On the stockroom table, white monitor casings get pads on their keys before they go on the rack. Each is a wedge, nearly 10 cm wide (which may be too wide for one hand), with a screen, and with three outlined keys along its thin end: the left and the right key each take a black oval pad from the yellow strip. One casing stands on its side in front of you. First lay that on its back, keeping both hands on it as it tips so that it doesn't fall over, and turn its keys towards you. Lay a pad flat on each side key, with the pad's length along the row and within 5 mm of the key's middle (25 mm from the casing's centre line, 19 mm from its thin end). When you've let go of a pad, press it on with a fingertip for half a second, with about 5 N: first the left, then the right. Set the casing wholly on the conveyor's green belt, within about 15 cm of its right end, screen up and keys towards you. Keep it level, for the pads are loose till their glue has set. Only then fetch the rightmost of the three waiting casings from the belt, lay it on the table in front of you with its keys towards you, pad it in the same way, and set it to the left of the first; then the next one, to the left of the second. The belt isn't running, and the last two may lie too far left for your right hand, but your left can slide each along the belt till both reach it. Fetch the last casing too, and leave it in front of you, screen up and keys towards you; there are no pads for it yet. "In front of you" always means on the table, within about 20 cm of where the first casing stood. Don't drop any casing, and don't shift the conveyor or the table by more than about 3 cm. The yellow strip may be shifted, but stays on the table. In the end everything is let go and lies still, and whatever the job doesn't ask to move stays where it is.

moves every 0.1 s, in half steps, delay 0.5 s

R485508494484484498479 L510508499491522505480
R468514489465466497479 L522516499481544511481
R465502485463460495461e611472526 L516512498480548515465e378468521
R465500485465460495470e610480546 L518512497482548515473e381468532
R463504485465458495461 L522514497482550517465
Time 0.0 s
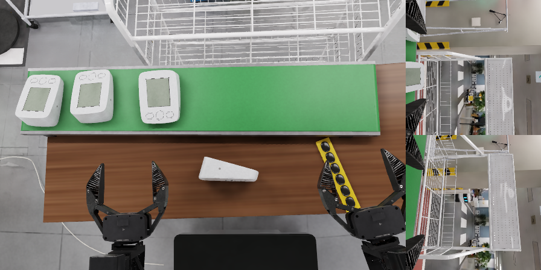C578 R547665277480499598598500520098e570649130 L442662276499495600600502501098e425650128

R466502489465460495473 L518514499480550515475
R471502492465460495462 L516512502482548515465
R471502494467460495473 L514514502482548517475
R473508496465462495475 L516518502480548515469
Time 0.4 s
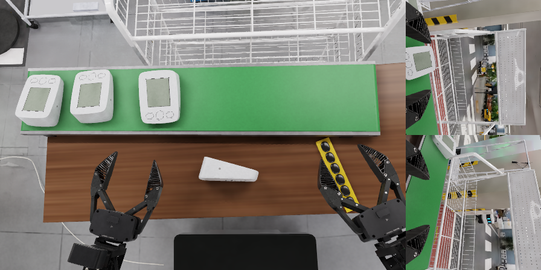C578 R541670275459523588591508541068e582646134 L447666276528509595596506471071e411647130

R469512495463460495485 L515516504482548515479
R469512497463460495493 L516520502482548513488
R469514497463460495500 L516522502480548513500
R469516495463460497500 L517524504480548515500
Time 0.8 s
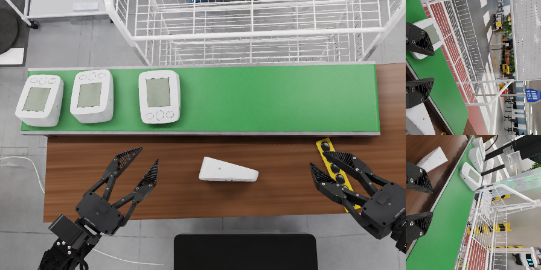C578 R532673270436546561575523562026e598645152 L453670274560527576577508436032e391641143

R469520493461460496500 L517524504482548515500
R469522493461460496500 L519526503482548513500
R467520493461460496500e461442629 L519524503480548513500
R469520493465464495500e450448613 L521522505480548513500
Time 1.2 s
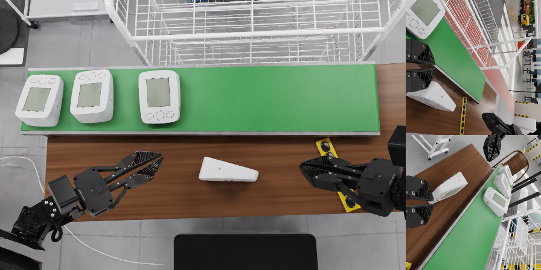C578 R525677266424560524555541573004e606641181 L457674273579542544548503412004e379635163

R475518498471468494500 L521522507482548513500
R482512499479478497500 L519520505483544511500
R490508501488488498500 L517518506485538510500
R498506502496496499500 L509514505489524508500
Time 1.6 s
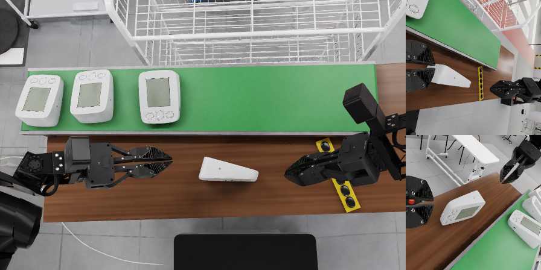C578 R518681262423562481533563570004e603632208 L461680271583555506512492401004e380634186

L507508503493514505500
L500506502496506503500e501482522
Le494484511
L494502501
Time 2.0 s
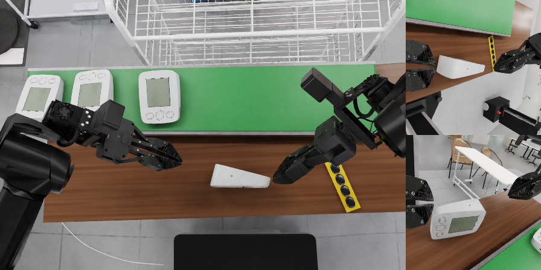C578 R513684261431557455521575562004e594625225 L465685270574560470480478405004e390636207

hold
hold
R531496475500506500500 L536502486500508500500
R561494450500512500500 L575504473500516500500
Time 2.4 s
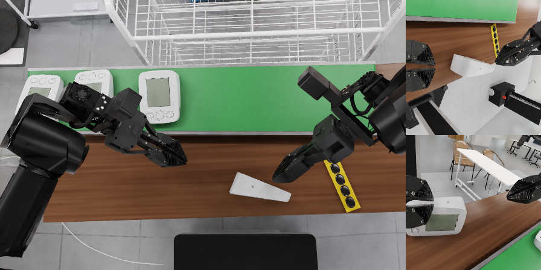C578 R513685261432557454521576562004e593625226 L467686271569560461471473408004e396635215

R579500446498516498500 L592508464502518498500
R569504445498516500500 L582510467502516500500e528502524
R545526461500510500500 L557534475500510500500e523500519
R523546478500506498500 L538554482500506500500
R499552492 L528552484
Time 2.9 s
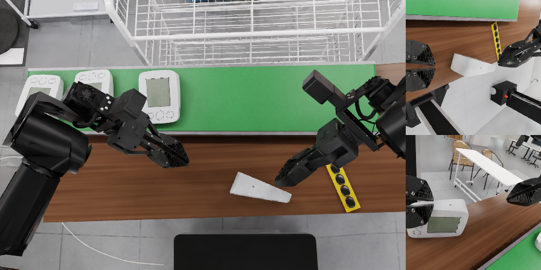C578 R517684258430557456522575562004e596625223 L471686269568561458468473409004e397635217

R492554503 L534536481
R481536505 L521518489
R478518503 L507508495
R486506504 L500502500e497490507
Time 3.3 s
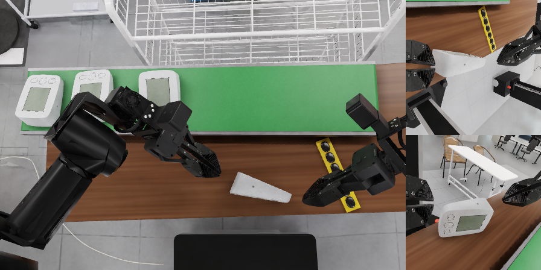C578 R528687249427557463528575560004e608625210 L485691264564561453460475412004e403636220

R498502502 Le497490507
hold
hold
hold
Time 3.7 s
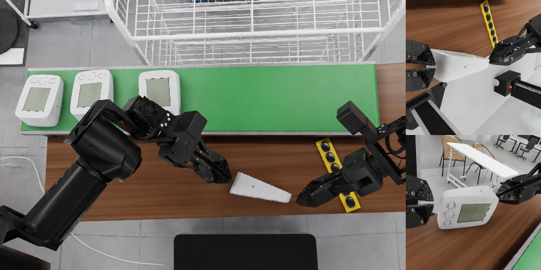C578 R526695250427557463529575559004e606629210 L490697261564561452459474412004e406639220

hold
hold
hold
hold
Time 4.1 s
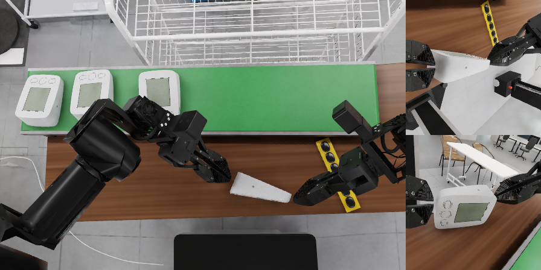C578 R525696250427557463529575559004e604629210 L490697262564561453460474412004e405638221

hold
R492500503 L508500497
R487500506 L517498491498500502500
R479496507 L524496486
R479492505 L528492488
R479482505 L523486490
R479470505503496506500 L519478491
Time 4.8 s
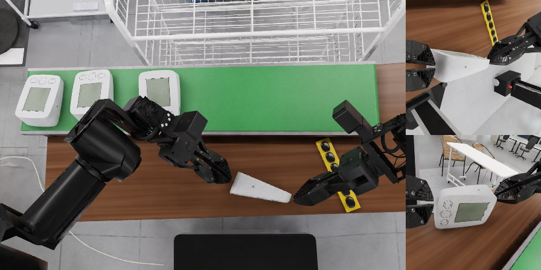C578 R525696250427557463529576559004e604629211 L491697261564561452460474412004e405638221

R473468522503492508500 L513476506501500496500
R471472537501490508500 L511478521501496494500
R467480551503488508500 L507484533499492494500
R467484560503486508500 L508488539499492496500e511488517
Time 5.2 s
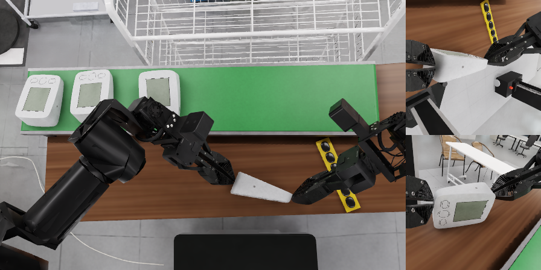C578 R524696251428559463532575557003e603629213 L492697260563562453462472412003e405638221

R467484560501486506500 L510490539499492496500e513488518
R466484558501486506500 L510490539501492496500
R468490545503488506500 L512494528499494494500
R471496535501490506500 L515498522499496494500
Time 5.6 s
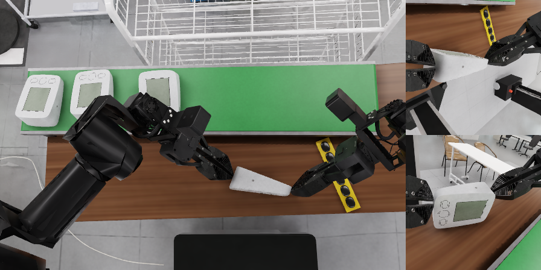C578 R523694256429558460530576558004e600628217 L491695264564562455465472411003e405637222

R473500510509494507500 L520500501509500495500
R474502492519496505500 L522500487519502495500
R476494473528496508500 L523494468529506494500
R475492467535494507500 L523492462535506493500
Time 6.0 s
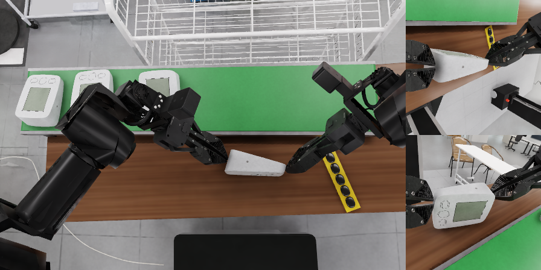C578 R521694268432558455525575561004e590625228 L489695273567563461472472408003e406635224

R474492459537494505500 L521492454538506494500
R474494459537494505500 L521492452538506494500
R475496457537492506500 L522494448536506495500
R473498458537492506500 L522494448536506495500
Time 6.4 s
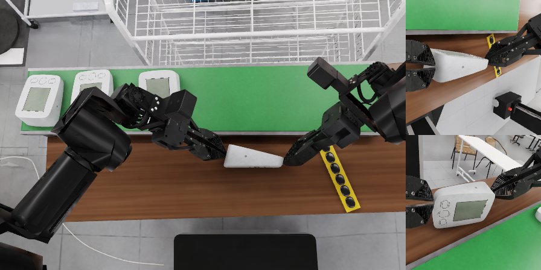C578 R521696271434563460524569569004e590626227 L488697275568566469475482405003e403635222

R473500458537494505500 L523496450536506495500
R473500458537494505500 L523498450536506495500
R471500458537494506500 L523500450536506495500
R471502458535494507500 L522502448534506495500
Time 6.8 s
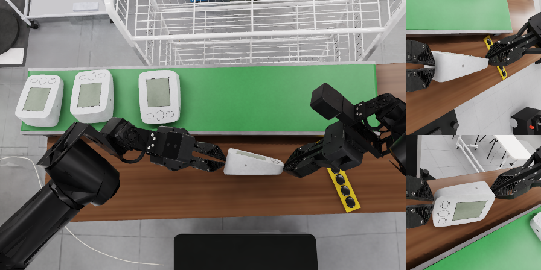C578 R520697267435573479524546585004e603627214 L488696271569572489475510404003e391635211

R471502458535494505500 L522504448534506495500
R472504460535494505500 L522506448533506493500
R472504460535492507500 L523508450533506493500
R472506462535494507500 L521508452534506495500
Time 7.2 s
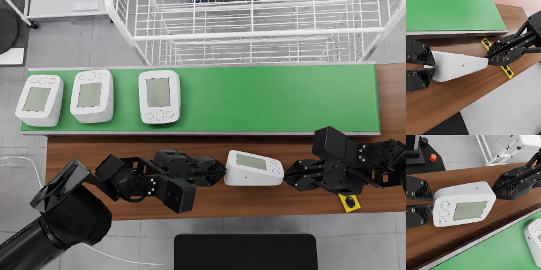C578 R520699262436577500524520595004e612626201 L488697266568572510474537411003e383632200

R470506462535494505500 L521510454534506495500
R470506464535494505500 L520512457534506495500
R469506466535494507500 L520514459534504495500
R469508468535494507500 L520516461534504495500
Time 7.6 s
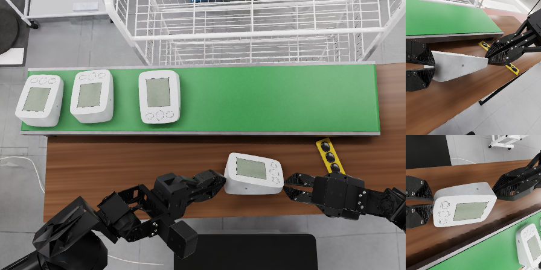C578 R520702258437575521522492597004e618623190 L487698262569566530474561425003e378630191

R473512470533494507500 L517520465531504493500
R476514473534496509500 L516522471533504493500
R481512479526496508500 L511520478526504496500e516528473
R485512480515496506500 L506518483516502498500e513522478
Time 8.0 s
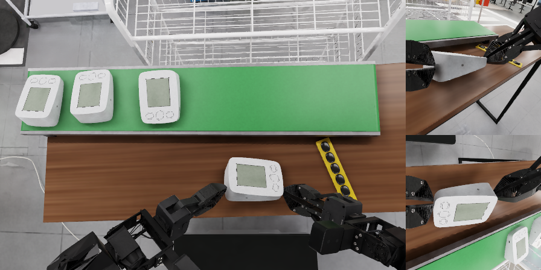C578 R520706255439566543520460590004e620621182 L487702257569553548473581449003e376631184

R484500490509498507500 L507506491508502497500
R485496492503498506500 L507502493
R487494494 L509496495
R487492494 L510496497
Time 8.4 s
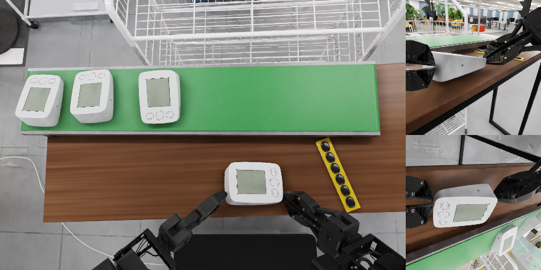C578 R520710253438555556518441579004e619624178 L487705254571540558474591469003e377634180

R487492494 L510496497
R485492494 L509496495
R487492496 L509496495
R487492496 L510496497
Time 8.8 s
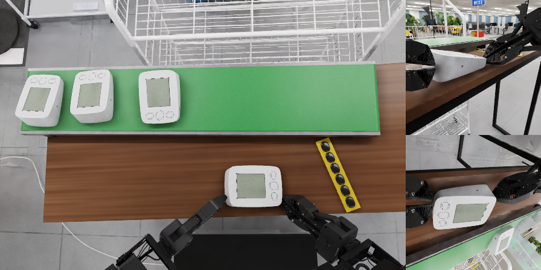C578 R520712252436551558518437575004e619625177 L487707253571537560474593473003e379636178

R487492496 L510496497
R487492496 L509496495
R487492496 L509496495
R487492496 L510496497
R487492496 L510496497
R502488498 L493490497
R518482497500500500500 L480482499500500500500
R534482511492510503500 L478482503489494506517
R544486526485518506500 L479490509475486510517
R542482538478528513511 L492486513465480511540
R539478545470536519511 L498486514458476514535
R539480547468538519517 L506480515455476513540
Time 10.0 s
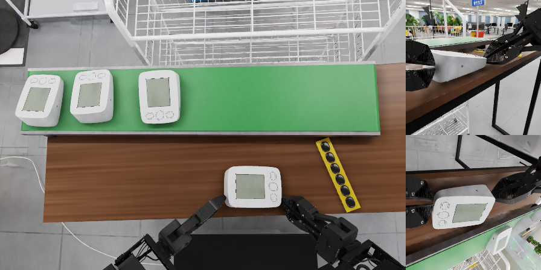C578 R520711251435550558519437576004e619624177 L486706252572537559474593473003e378635178

R540480549468538519512 L506480515455476513539
R540484551468540515515 L505482519457474513540
R540486553469540509510 L505486519457474513534
R538490553468540503507 L503492518457474513522
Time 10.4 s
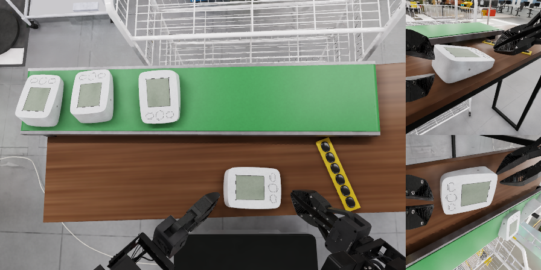C578 R526707256440553560537452579009e621619177 L483706253561556556471582450032e377632179

R537492555468542501500 L503494518458474514511
R535496559467542497500 L500500516458476514500
R540502561466542491500 L501500520458476514500e575514584
R538500561470538490500e450566554 L497504519462476514500e566502577
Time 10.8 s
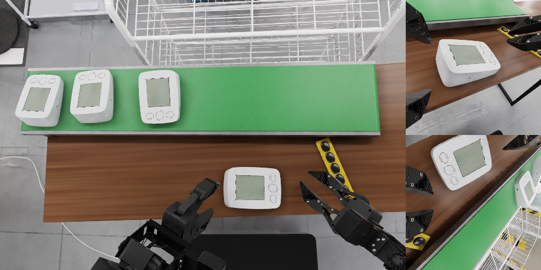C578 R533704264450561561565479573026e622618180 L483705254544579541475555421081e384640186

R533500556475532494500e448556556 L500504516467478511500
R524502539483524496500 L496504513477486510500
R520500527489516496500 L498502510487492506500
R512502512493506497500 L496502503492496503500
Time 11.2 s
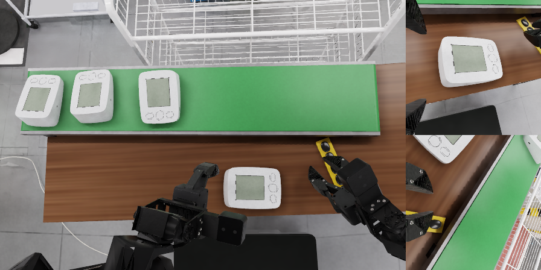C578 R541706273469578555585497553030e618623186 L484704256530594518486523404098e399647201

R509500509
R506502501
R506502499
R506502499
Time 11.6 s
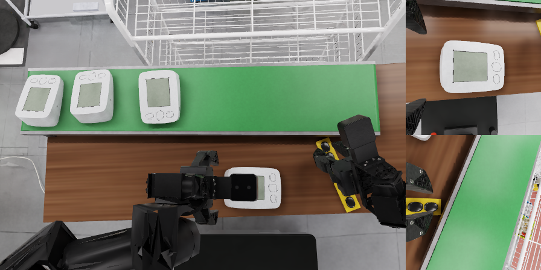C578 R545706281483587545594500535030e610633195 L484705258522598501497502400098e409647213

R506502499
R506500499
R504500499
hold
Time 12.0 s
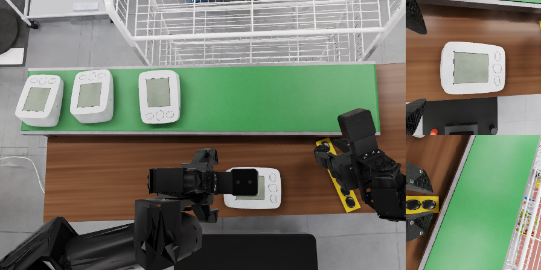C578 R546706282484588545594500533030e609634197 L484705258521598500498500400098e410646215

hold
L510514500
L522528499
L528534496500504500500
L528532496
L526524496
L526516496
L526510498e522500511
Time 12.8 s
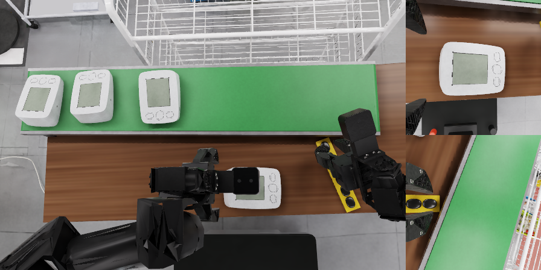C578 R546706282484588544594500533030e609634197 L485707258521598500499500400098e411647215

L528508500e524498513
L537508503
L545510501
L535508501
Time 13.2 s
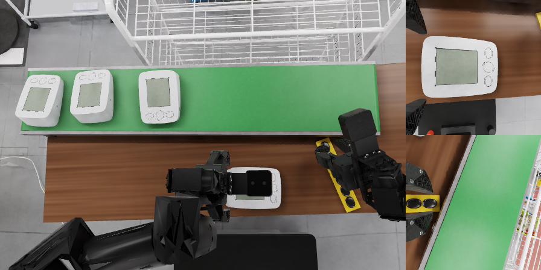C578 R546706282484588544594500533030e609634197 L491712258521598499497500400098e416649214

L525506502
L510502502502500502487
L503500504502500500487
L498494502500504500489
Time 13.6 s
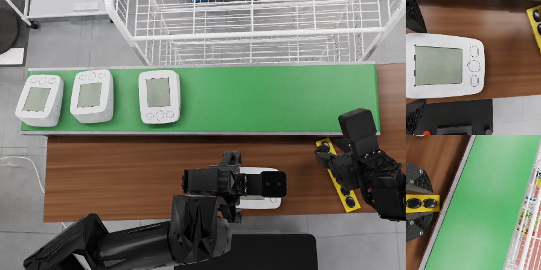C578 R546706282484588544594500533030e609634197 L499714257521598499497499400098e422650216

L498490502500508500490
L500488510502530500490
L500488514502550500490
L495490523502558500490
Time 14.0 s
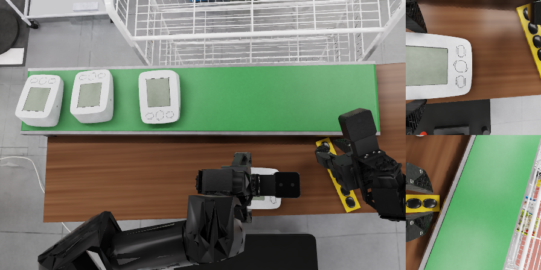C578 R546706282484588544594500533030e609634197 L502715257521598499497500400096e426650217

L494490525502562500490
L492492528502564500490e482454541
L494494525502564500490e492450544
L494496525504562501490
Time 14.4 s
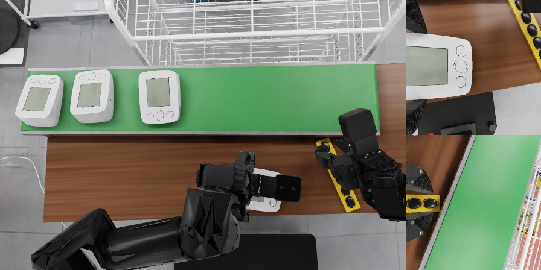C578 R546706282484588544594500533030e609634197 L503713257520598495480499402096e424648219

L495498523502562502490
L497498521502564500490
L495498523502564500490
L495500521500564502490
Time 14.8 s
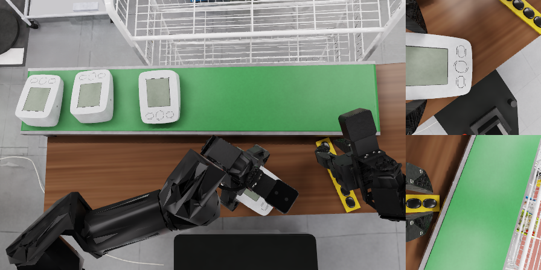C578 R546706282484588544594500533030e609634197 L503712260517598486438499422096e420641226

L499500520500562502490
L497502519502546500490
L494506515502532500490
L495510509500518500490
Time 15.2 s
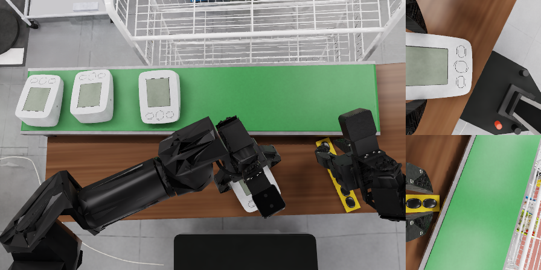C578 R546706282484588544594500533030e609634197 L502712263508598480408500460096e424633233

L501510504
L500510502
L502508500
L504506497
